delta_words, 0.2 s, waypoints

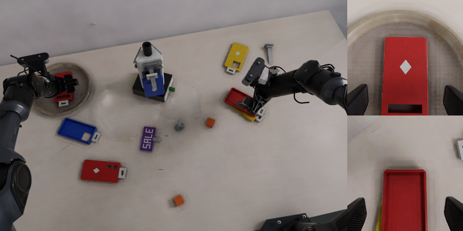R 222 696 360, -43 86 26, 52 0 86, 80. L -375 713 396, -9 87 49, 98 0 19, 80. Camera 764, 0 92 38, 100 0 0

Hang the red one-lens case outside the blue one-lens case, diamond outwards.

R left 8 down 12 away 4 tipaway 0 open 1 L right 0
